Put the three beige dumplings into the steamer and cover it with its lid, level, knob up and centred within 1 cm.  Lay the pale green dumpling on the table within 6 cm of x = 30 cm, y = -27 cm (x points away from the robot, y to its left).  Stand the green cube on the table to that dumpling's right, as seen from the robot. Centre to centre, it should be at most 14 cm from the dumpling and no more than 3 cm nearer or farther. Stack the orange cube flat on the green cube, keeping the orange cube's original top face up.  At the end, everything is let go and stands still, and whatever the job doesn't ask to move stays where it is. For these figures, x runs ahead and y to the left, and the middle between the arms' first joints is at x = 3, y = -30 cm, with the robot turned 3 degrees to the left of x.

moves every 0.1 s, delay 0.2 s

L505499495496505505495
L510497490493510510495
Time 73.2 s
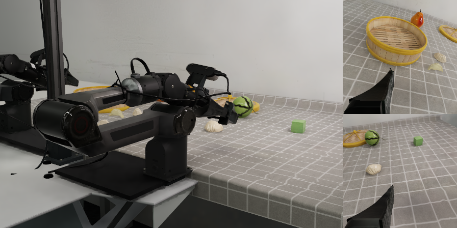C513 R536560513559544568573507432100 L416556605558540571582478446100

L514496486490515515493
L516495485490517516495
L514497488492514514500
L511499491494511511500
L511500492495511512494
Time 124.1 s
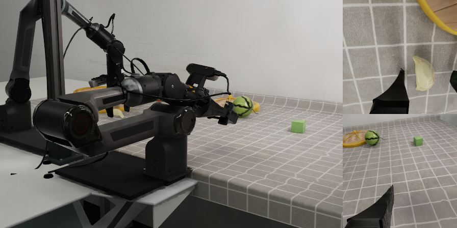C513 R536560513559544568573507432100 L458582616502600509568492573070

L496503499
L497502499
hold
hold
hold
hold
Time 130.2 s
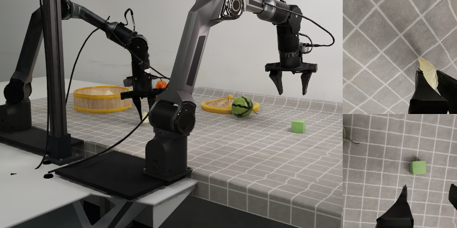C513 R594556558516596523587497451062 L485579582507600506599493514021

R504508500 L500512500
R504507500498499502500 L500512500
R503504499 L500511500500501501529
R502502499 L500510500500501501529
R501501498 L500509500500500500517
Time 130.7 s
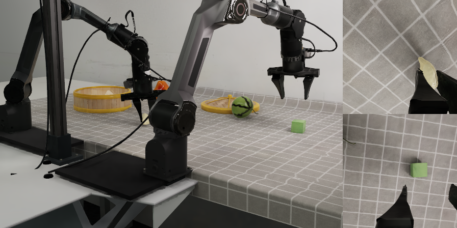C513 R595559559514597521588498452062 L485580582507600506599493514027

R501500497 L500509500
R501500497 L500509500
R501500497 L499507500
R500500498 L499505501
L500502501
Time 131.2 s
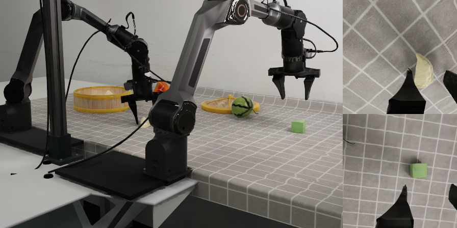C513 R596559559513597521588498452062 L485582582507600506599493513049

hold
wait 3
R502505501 L499485500500501500500
R502510503 L499470500
R503514504500500501500 L491461506501504499500
R504515505 L482457511501507499500
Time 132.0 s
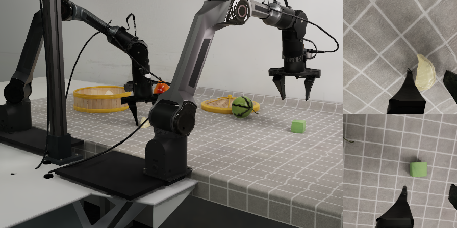C513 R596560559512597520588498453062 L485582582506600506599493513049

R504511504 L482468511500506499500
R505511505 L475478516500505500500
R505512505501500500500 L468484520501505500500
R505515506 L463485523501505500500
R505517506 L464486525501505498500
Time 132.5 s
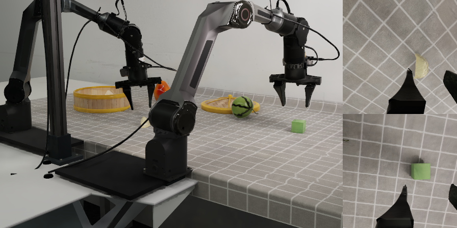C513 R596565560511598519588500453062 L480570585509599506599491506049

R506516506501500500500 L465487525502504498500
R506515506 L466488525502504497500
R505516506 L467489525502503497500
R506515507501501500500 L467489526502503497500
R506515507 L468489526502502497500
